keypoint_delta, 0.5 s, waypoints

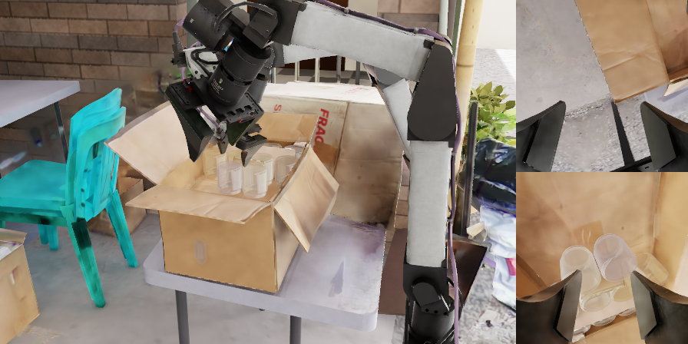R -56 446 1144, -34 94 1, -83 -30 47, 56. L -78 316 865, -48 78 41, 64 -1 77, 86. Camera 693, 0 39 92, 100 1 0

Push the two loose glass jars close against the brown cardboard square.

R487550497538501507515512485 L500500500503500503497500497
